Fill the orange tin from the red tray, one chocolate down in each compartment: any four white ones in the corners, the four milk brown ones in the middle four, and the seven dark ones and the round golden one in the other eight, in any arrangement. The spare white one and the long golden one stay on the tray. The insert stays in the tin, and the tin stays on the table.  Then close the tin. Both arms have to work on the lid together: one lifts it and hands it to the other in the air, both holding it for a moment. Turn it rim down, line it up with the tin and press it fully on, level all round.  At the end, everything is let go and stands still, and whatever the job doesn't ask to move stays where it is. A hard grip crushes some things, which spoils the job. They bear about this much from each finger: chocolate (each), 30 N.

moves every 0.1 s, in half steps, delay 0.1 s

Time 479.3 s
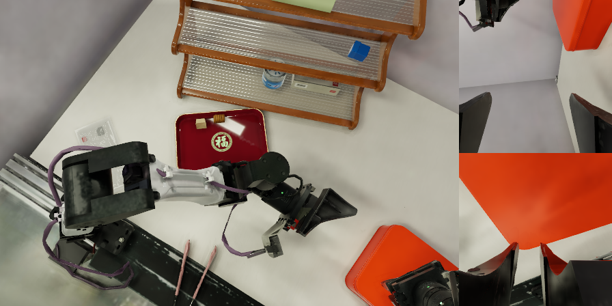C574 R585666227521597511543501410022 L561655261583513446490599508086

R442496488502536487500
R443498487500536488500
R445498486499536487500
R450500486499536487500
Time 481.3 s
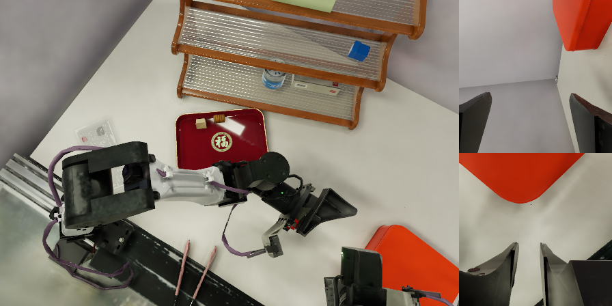C574 R562680224533594503508500400022 L561655261583513446490599508086

R509504504500498493500
R508504502499498494500
R507504500498498492500
R506502499499498494500
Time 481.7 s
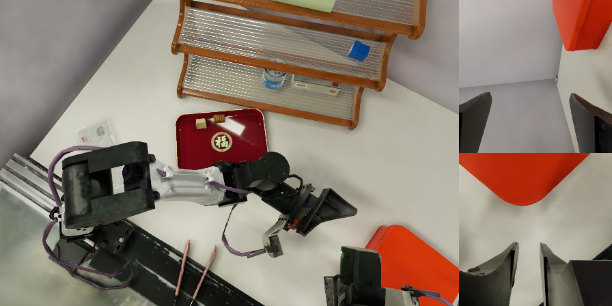C574 R562680224534594503508501400022 L561655261583513446490599508086

R506502499
R503500498
hold
hold
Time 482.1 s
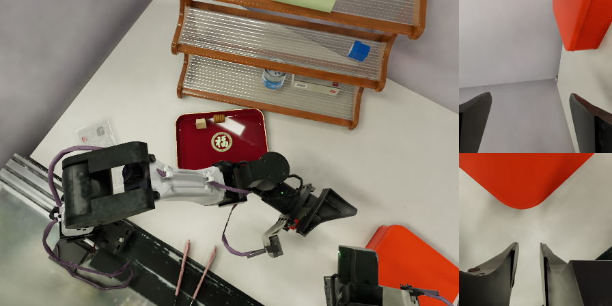C574 R563681224536593503509500400022 L561655261583513446490599508086

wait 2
R516500504
R530500507
R544500511
R547502512
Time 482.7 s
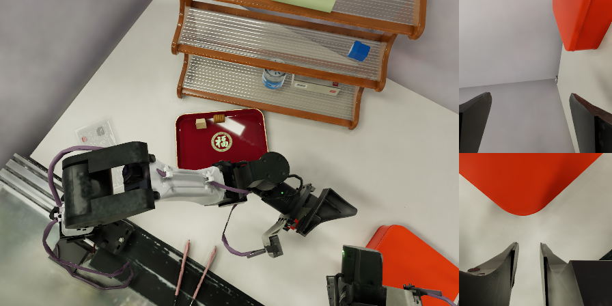C574 R565681224536593503508500400022 L561655261583513446490599508086

R533502513
R523500514499494503500
R518498515501494502500
R518498515
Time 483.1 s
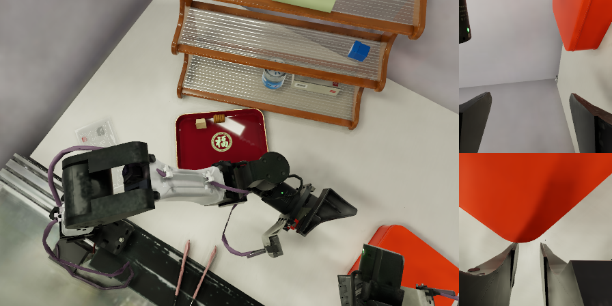C574 R571681224537593501507499400022 L561655261583513446490599508086

R521496515
R516494516
R518494517
R519494519505498504500
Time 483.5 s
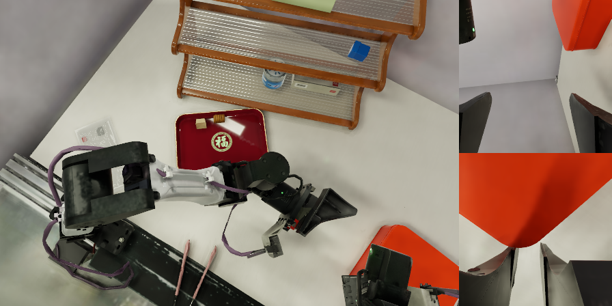C574 R573682224537593501508498400022 L561655261583513446490599508086

R517494520505498504500
R518492522507498503500
R520490525507498503500
R517490525508498502500
